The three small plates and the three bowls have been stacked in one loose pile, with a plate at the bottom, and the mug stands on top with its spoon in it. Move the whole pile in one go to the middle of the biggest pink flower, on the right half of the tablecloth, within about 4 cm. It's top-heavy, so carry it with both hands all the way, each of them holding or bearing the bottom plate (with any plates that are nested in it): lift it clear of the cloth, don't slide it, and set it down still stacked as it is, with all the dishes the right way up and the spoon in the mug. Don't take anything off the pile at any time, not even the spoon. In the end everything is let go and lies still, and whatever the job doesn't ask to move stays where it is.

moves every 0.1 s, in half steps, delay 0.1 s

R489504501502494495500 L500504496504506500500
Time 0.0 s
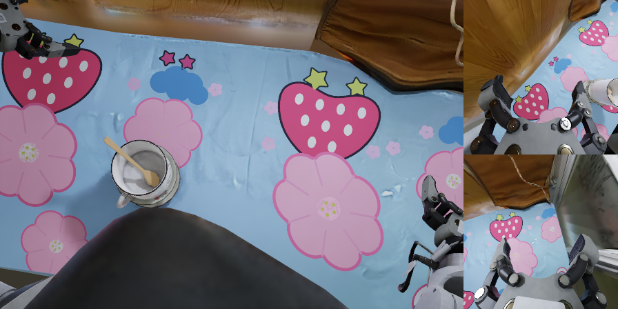C579 R594705276533556576591502459121e537703165 L436703343567560544555499417120e389687241

R479508499504488489500 L500508491509510500500
R454522496504476480490 L498520481518520500490e454466474
R435530494507466472490 L498528474525528501490e405424469
R411544490507456468482 L497550453529540506483e392400475
R398552487507452463487 L500560440534548506488e411406486
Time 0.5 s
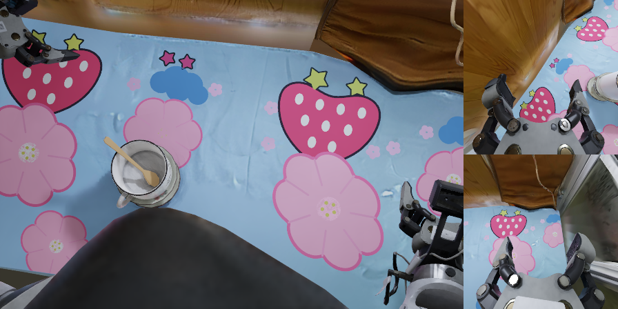C579 R584707277526545585597487477110e536700155 L437705341573552543543513411109e383681238

R387560486507450463480 L501566428540556505480e429418497
R381562484505450464486 L502572417545562505486e435416512
R379562485507450463477 L502580403547570506478e440416527
R378560486508448463484 L503584392550576507484e450428540
R379560485506450462476 L502586386548578508476e465446546
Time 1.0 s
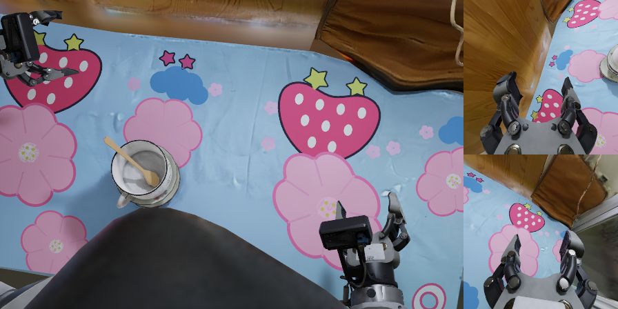C579 R553720276496530595585450520075e542692139 L436716332585541532511546412074e370667240

R382558486508450461483 L499584389544572508484e481468547
R384552490510450462477 L495574416534556506477
R388552490510450462484 L497556444533544504485
R389548492510450462479 L500548453535542503480
R395548494510450462486 L501548453534542501487
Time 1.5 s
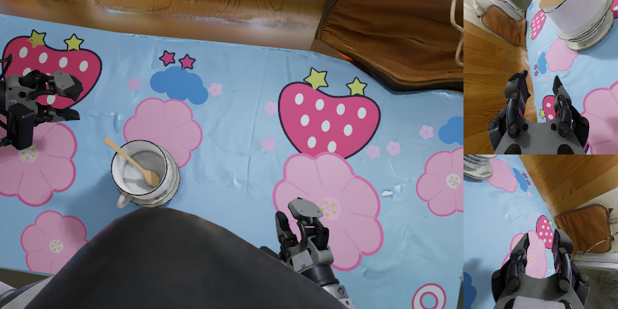C579 R525732273467529590551425542044e551690140 L435733313592539503471573438043e367662248

R400544495511450463484 L503546456534542501483
R404542495512450461490 L504544458535542503489
R412536498512450461490 L504538462537542502490e506500535
R418532500513452463494 L505536464534542501495e505496538
R431526505512454465500 L502534468530540503500
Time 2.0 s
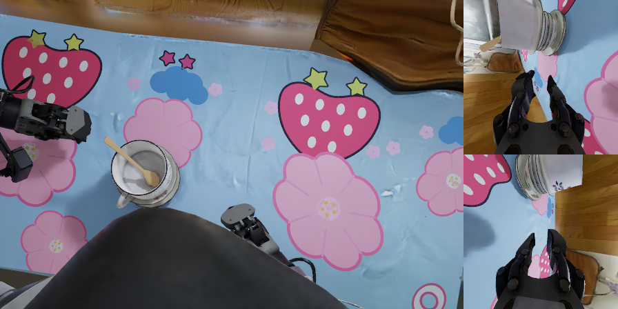C579 R500743271441537572499411546022e558694153 L436744303588543481454586481022e370665255

R439524503511456468500 L505528473530538503500
R454516507511464472500e542498573 L505520482527530500500
R462514503507470477500e544492572 L505514487522526500500
R479512502505478482500 L504510489514518502500e497486521
R490508503504486489500 L505504493509510500500e495482522
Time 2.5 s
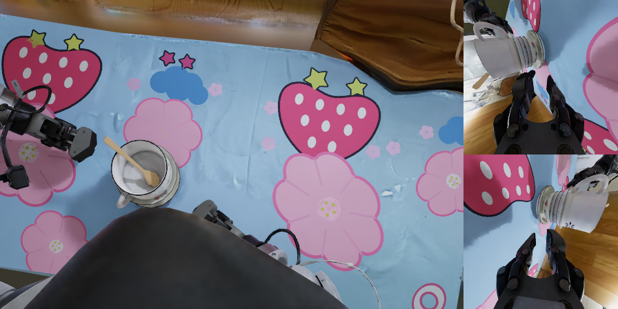C579 R486748271431549553462413531021e566695169 L436750298580551468452586517020e371666260

R494502501502494495500 L500502496504506500500
Re514494515
Re515494513
hold
hold
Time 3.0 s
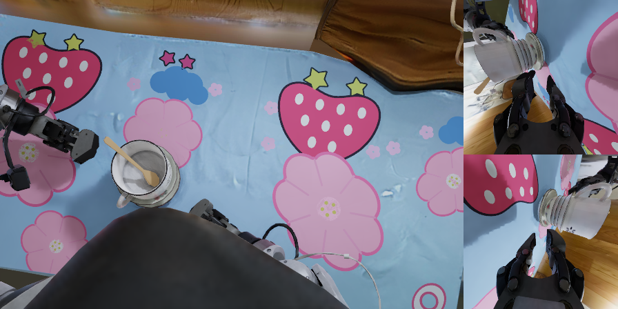C579 R485749271431550552459414530021e567694173 L437750297579552467452586520020e371665262

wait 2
R492508506 L508508494
R483516511 L517516489
R471526518 L534526483
R463530525e493504554 L544530481
R473518518e509494551 L531518487
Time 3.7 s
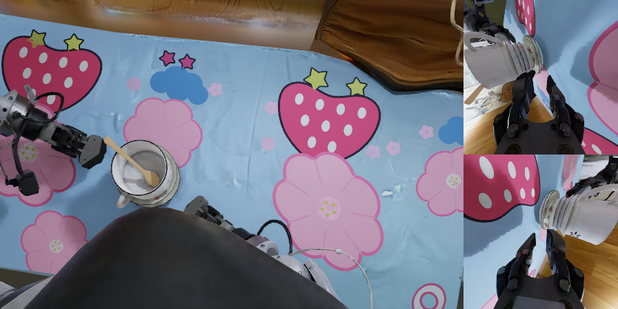C579 R481754274431550552461413531021e565696177 L442755294579552467452585520020e372667261

R478514515 L526514490e505504511
R478516519 L529516490e506502513
R473516518 L528516484
R483508511e503494534 L516508492
R486506509e510490535 L515506495
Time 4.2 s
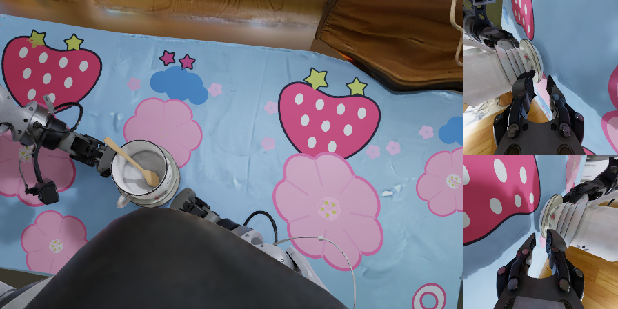C579 R475757277431550552461413530021e564696185 L447759292579552467452585520020e375669262

R489510510 L517508494
R489510510 L516510492e504498513
R488506508 L513508494e502494517
R488506508 L509506496
R492502506e504494522 L507504496
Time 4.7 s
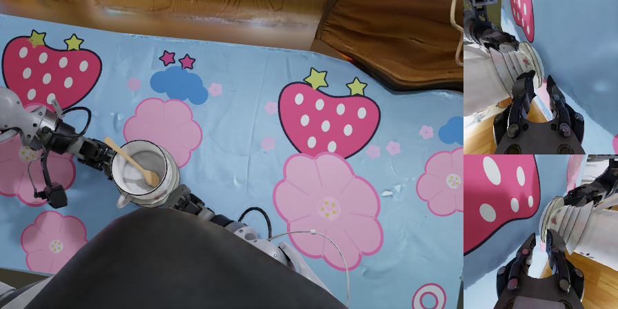C579 R473759279431550552460414530021e564695190 L450761291579552467452586520020e375670264

R494502505e507492523 L508504498
R495506507 L510506497
R492506506 L510506497e503496514
R493502504500500500493 L505502497498500501493e500490518
R496498502500500500493 L499500498498500501493
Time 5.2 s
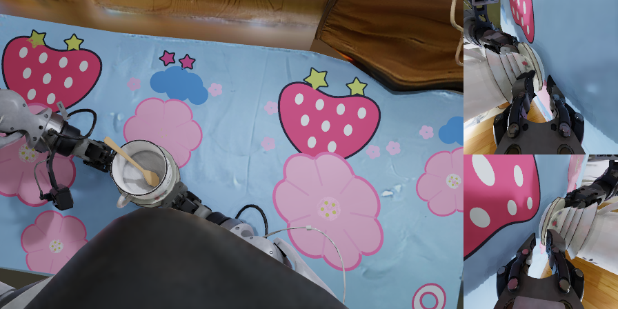C579 R472760280431550552459414530019e563695193 L452762290579552467452586520019e376670265

R498498501500500500492 L500500500500500500492
R498500501500500500495 L502500499500500500495
R500502500500500500487e505494511 L500500500500500500487
R500502500500500500487e505494511 L500502500500500500488e499494507
R500502500499500498488 L500502500500500500488e499494507
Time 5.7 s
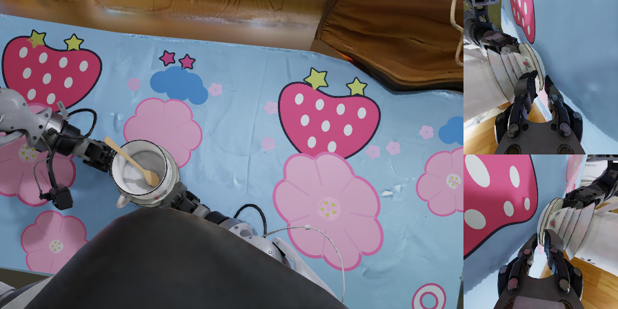C579 R472759281431550552460413529013e564694193 L452761290579551467453586520012e376669266

hold
hold
hold
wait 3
R500498500 L499498498
R500494500 L501494497
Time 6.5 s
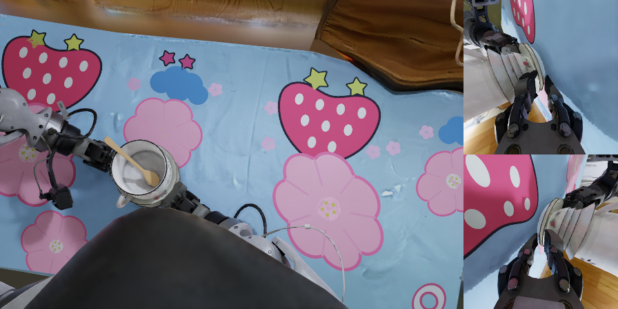C579 R472759281431550552459414530013e564694194 L452761290579551467453586520012e375668267

R498484501 L502484499
R499476503 L502476499
R500468504 L504468503
R503466505 L504466503e486468516
R503470505 L504472503e488470517
